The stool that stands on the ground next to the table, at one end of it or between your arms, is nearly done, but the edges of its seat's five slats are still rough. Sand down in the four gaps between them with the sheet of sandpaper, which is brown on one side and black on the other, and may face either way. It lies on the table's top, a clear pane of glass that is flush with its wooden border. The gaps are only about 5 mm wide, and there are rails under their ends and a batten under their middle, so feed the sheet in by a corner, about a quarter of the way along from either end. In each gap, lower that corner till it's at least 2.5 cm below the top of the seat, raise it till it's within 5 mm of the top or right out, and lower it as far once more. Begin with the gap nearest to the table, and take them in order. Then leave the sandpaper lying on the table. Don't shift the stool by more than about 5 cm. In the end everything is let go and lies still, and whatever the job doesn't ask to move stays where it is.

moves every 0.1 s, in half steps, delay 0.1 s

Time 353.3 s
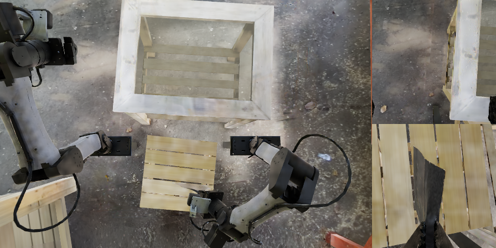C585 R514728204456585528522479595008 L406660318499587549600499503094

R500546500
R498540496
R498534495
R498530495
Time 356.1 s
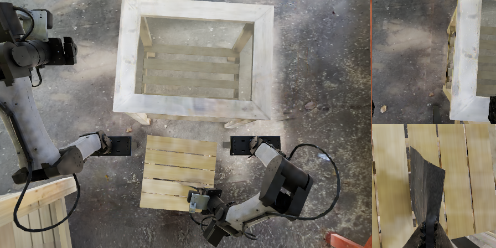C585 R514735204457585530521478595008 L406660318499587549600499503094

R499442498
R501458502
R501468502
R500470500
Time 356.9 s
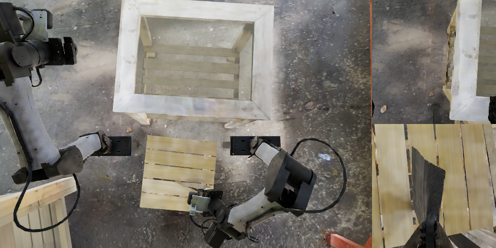C585 R515732204457585530521478595008 L406660318499587549600499503094

R497526497
R500530500
R500532500
R500530500
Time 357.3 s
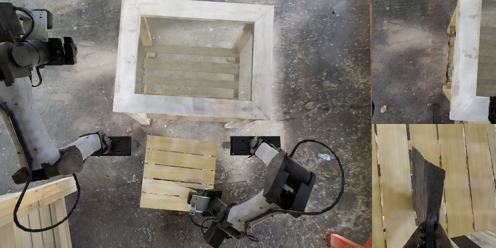C585 R514734204456585529522479595008 L406660318499587549600499503094

R499530498
R499526498
R499518498
R499512498
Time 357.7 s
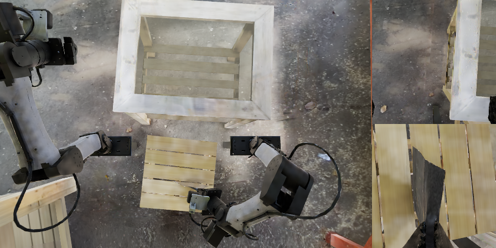C585 R514737204456585529522479595008 L406660318499587549600499503094

R500510500
R500510500
R500510500
R501510502
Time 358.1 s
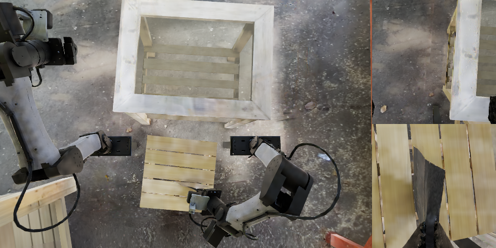C585 R514737204456585528522479595008 L406660318499587549600499503094

R501506502
R501504502
hold
hold
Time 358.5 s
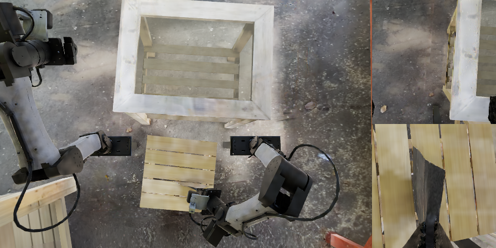C585 R514738204456585529522479595008 L406660318499587549600499503094

hold
hold
hold
hold
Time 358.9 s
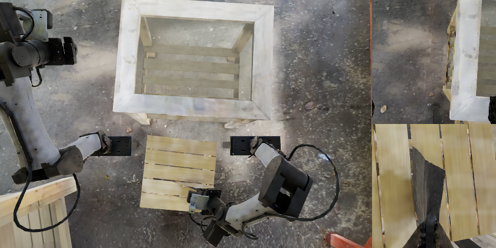C585 R514738204456585529522479595008 L406660318499587549600499503094

R500494500
R500488500
R500478500
R500466500
R500454500
R499440498
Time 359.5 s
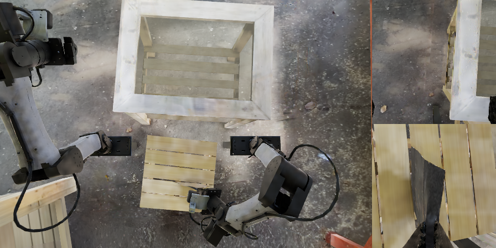C585 R515738205457585530521477595008 L406660318499587549600499503094

R498432495
R498430495
R498438496
R500446500
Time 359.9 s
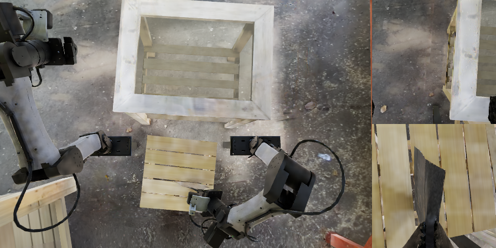C585 R514732204457585529522478595008 L406660318499587549600499503094

R500456496
R499462494
R498466486
R498468481
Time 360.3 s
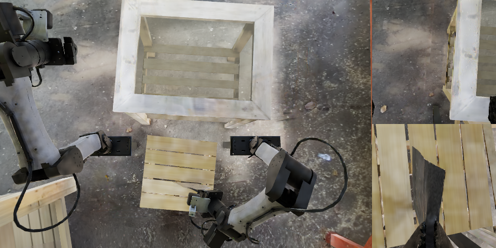C585 R514730204457585530522478595008 L406660318499587549600499503094

R497470475
R497474473
R498480472
R498486472
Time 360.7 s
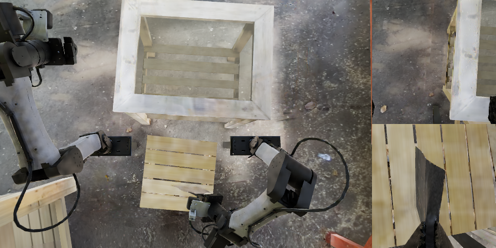C585 R513728199455585527522481596008 L406660318499587549600499503094

R500488471
R499486470
R499486470
R500486471
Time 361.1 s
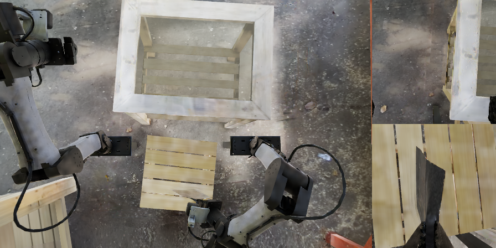C585 R513728194455585527522481596008 L406660318499587549600499503094

R503486481
R503486483
R502486486
R501488487
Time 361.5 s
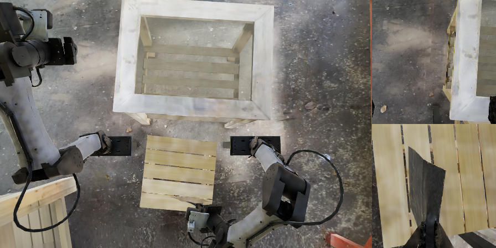C585 R512728191455585527522481596008 L406660318499587549600499503094

R501488488
R503488488
R503488488
R503490488
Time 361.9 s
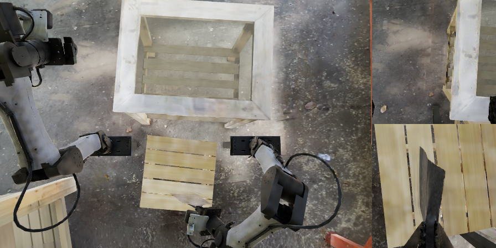C585 R512728188455585527522481596008 L406660318499587549600499503094

R504492494
R503492497
R503490497
R503490497
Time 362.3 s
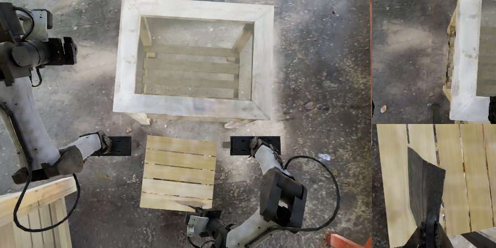C585 R512729188456585528522480596008 L406660318499587549600499503094

R503488497
R502488499
R502488499
R502488499
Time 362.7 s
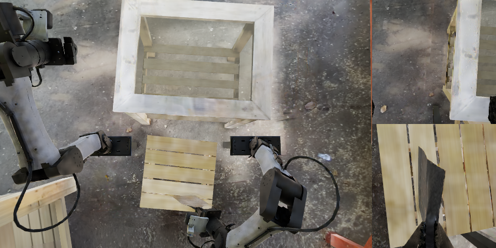C585 R512729188456585528522480596008 L406660318499587549600499503094

R502490499
R503494501
R503498503
hold
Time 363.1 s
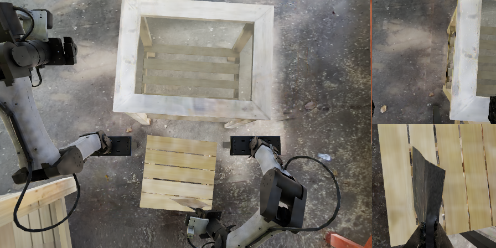C585 R512727187456585529522479595008 L406660318499587549600499503094

hold
hold
hold
hold
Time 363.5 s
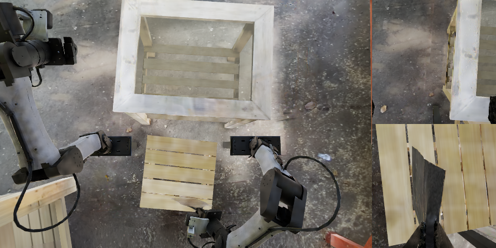C585 R513727188456585529522479595008 L406660318499587549600499503094

hold
hold
hold
hold
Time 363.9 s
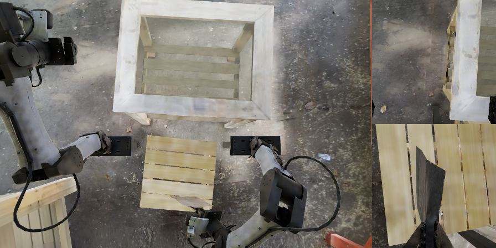C585 R513727188456585529522479595008 L406660318499587549600499503094

hold
hold
hold
hold
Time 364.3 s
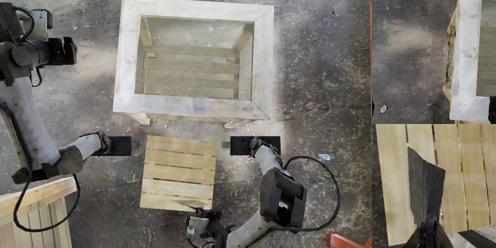C585 R513727188456585529522479595008 L406660318499587549600499503094

hold
hold
hold
hold
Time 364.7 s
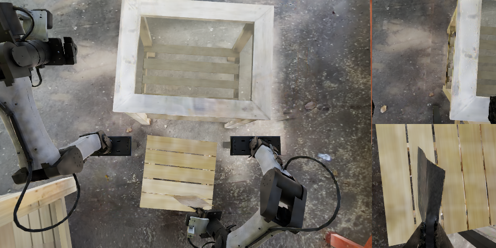C585 R513727188456585529522479595008 L406660318499587549600499503094

hold
hold
hold
hold
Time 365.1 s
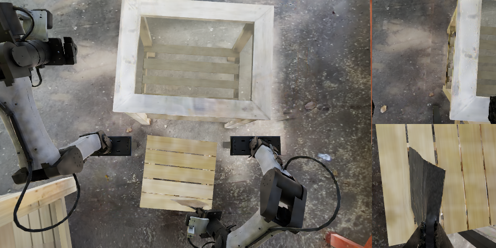C585 R513727188456585529522479595008 L406660318499587549600499503094

hold
hold
hold
hold
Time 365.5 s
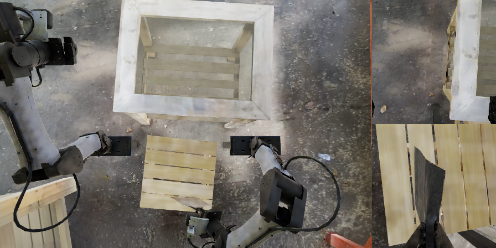C585 R513727188456585529522479595008 L406660318499587549600499503094

hold
hold
hold
hold
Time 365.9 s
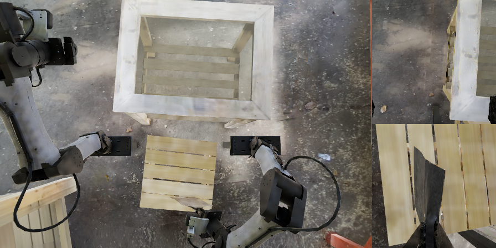C585 R513727188456585529522479595008 L406660318499587549600499503094

hold
hold
hold
hold
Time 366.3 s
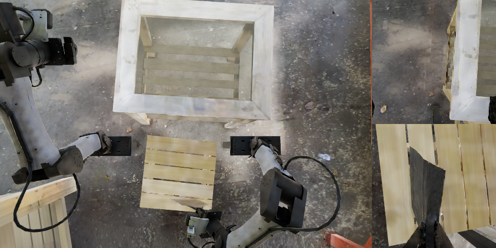C585 R513727187456585529522479595008 L406660318499587549600499503094

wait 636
R499500498
hold
hold
R498500496
hold
R498500496
R500500496
R500500496
hold
hold
hold
hold
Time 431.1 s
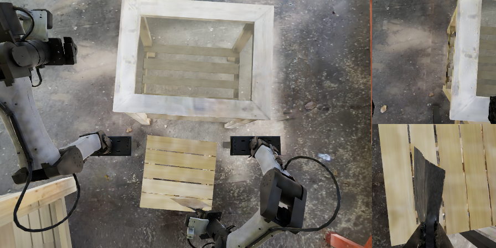C585 R512727187456585528522479595008 L406660318499587549600499503094

hold
hold
hold
hold
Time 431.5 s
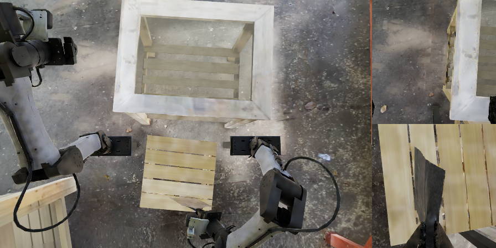C585 R512727187456585528521479595008 L406660318499587549600499503094

hold
hold
hold
hold
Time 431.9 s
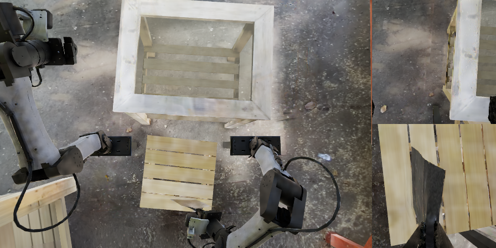C585 R512727187456585529522479595008 L406660318499587549600499503094

hold
hold
hold
hold
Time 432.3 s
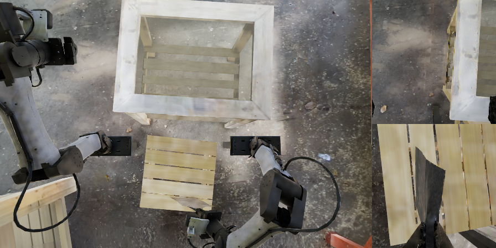C585 R513727187456585529522479595008 L406660318499587549600499503094

hold
hold
hold
hold
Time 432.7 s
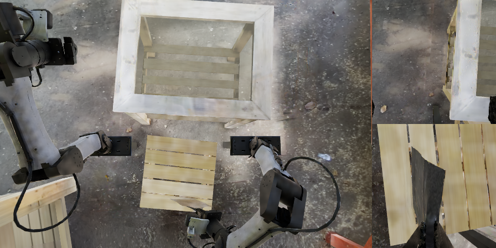C585 R513727187456585529522479595008 L406660318499587549600499503094

hold
hold
hold
hold
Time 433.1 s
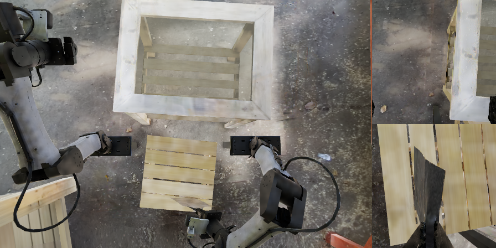C585 R513727187456585529522479595008 L406660318499587549600499503094

hold
hold
hold
hold
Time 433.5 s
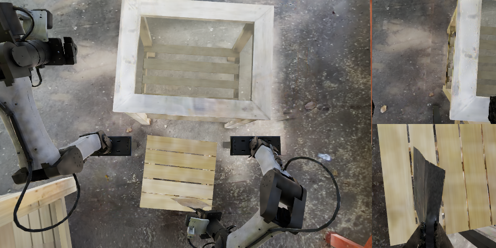C585 R513727187456585529522479595008 L406660318499587549600499503094

hold
hold
hold
hold
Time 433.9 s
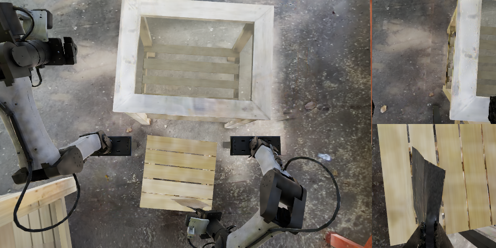C585 R513727187456585529522479595008 L406660318499587549600499503094

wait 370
R498500501
hold
R499500503
hold
hold
hold
hold
hold
hold
hold
hold
hold
hold
hold
hold
hold
hold
hold
hold
hold
hold
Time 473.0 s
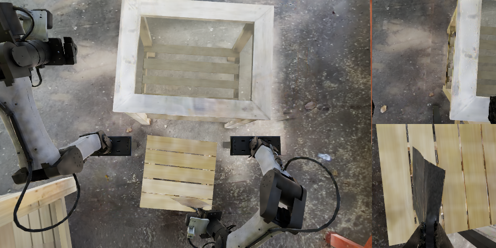C585 R513728187456585529522479595008 L406660318499587549600499503094

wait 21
R501500502
hold
hold
R501500502
hold
hold
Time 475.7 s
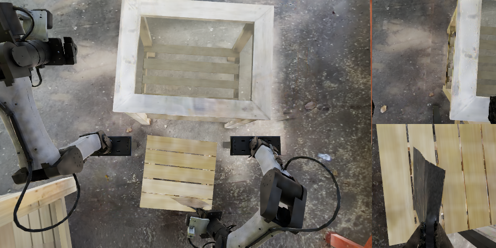C585 R513728188456585529522479595008 L406660318499587549600499503094

R499500503
hold
hold
hold
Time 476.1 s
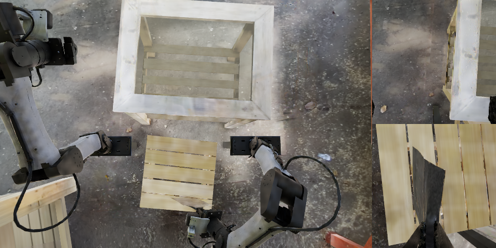C585 R513727188456585529521479595008 L406660318499587549600499503094

hold
hold
hold
hold
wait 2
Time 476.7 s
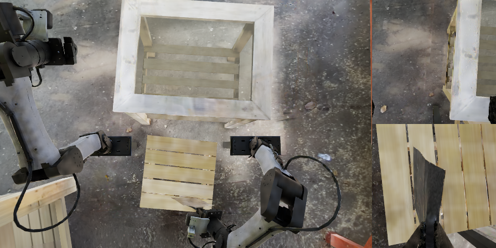C585 R513728188456585529521479595008 L406660318499587549600499503094

hold
hold
hold
hold
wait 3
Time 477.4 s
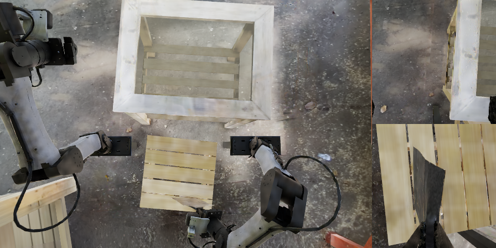C585 R513727188456585529521479595008 L406660318499587549600499503094

hold
hold
hold
hold
hold
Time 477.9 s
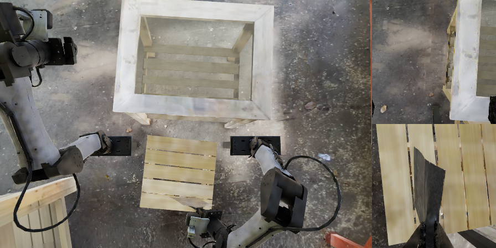C585 R513727188456585529521479595008 L406660318499587549600499503094

hold
hold
hold
hold
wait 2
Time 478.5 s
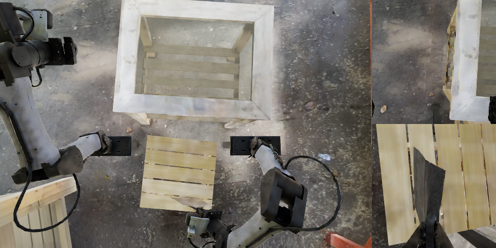C585 R513727188456585529521479595008 L406660318499587549600499503094

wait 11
R499500498
hold
hold
R501500497
hold
R500500496
hold
R498500496
R498500496
R498500496
R498500496
R498500496
hold
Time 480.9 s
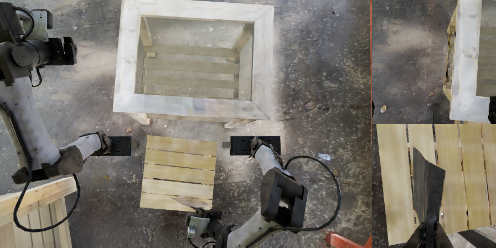C585 R513727187456585528521479595008 L406660318499587549600499503094

hold
hold
R502504504
R502504504
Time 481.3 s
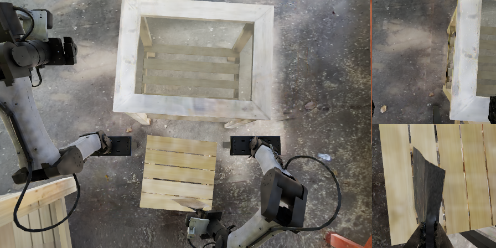C585 R513727187456585528521480596008 L406660318499587549600499503094

R502504504
R502504504
R502504504
R501504502
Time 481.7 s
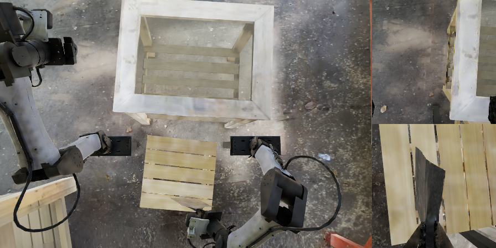C585 R513727187456585528521480596008 L406660318499587549600499503094

R501504502
R501502502
hold
hold
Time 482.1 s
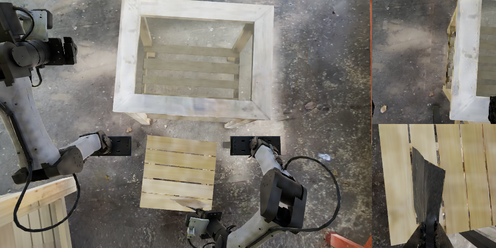C585 R513727187456585528521479596008 L406660318499587549600499503094

hold
hold
hold
hold
hold
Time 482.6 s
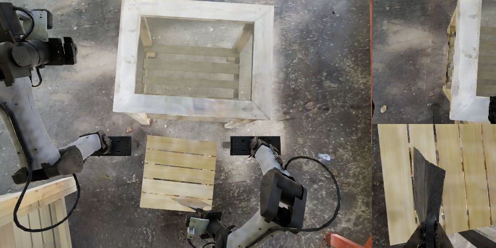C585 R513727187456585529521479595008 L406660318499587549600499503094

hold
hold
hold
hold
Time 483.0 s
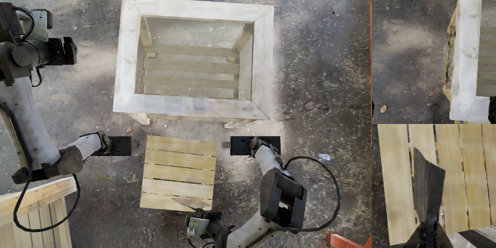C585 R513727187456585529521479595008 L406660318499587549600499503094

hold
hold
hold
hold
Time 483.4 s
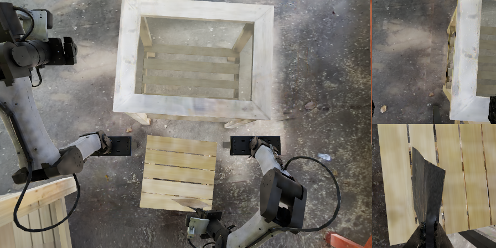C585 R513727187456585529521479595008 L406660318499587549600499503094

hold
hold
hold
hold
